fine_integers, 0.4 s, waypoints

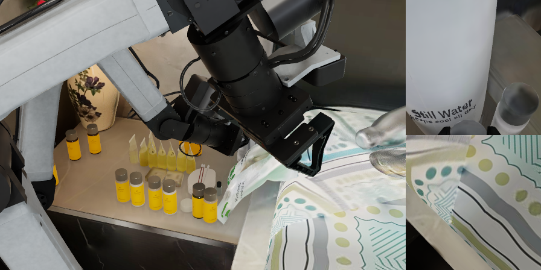R 276 -185 315, 51 2 -86, 3 -100 0, 98. L 468 174 65, 84 19 -51, 25 -97 4, 19. Camera -34 -539 615, 42 74 -53, 87 -49 0
27573,-18536,31496,-30151,-443,-8344,9806,46816,17389,6470,-26283,-3569,-15088,1904

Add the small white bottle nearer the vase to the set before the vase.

27573,-18534,31496,-30147,-456,-8368,9820,45629,17376,11541,-25806,-4220,-15614,700
